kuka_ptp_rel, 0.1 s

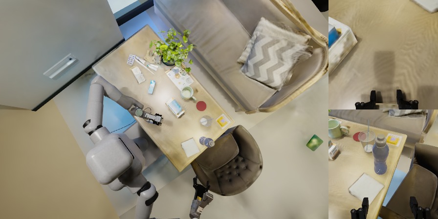R joints -52 31 75 -126 31 45 67, 253 -447 307, 75 29 -59, 35 -94 -1, 70. L joints -60 52 113 -114 -64 11 18, 319 30 27, 38 -61 -69, -85 -52 -1, 36. Camera 275 -44 1366, 10 9 -99, 74 -67 1

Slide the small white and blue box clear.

L: PTP_REL {A1 0.32, A2 1.01, A3 0.16, A4 -0.56, A5 0.01, A6 -0.51, A7 0.22}
L: GRIP(36.5)
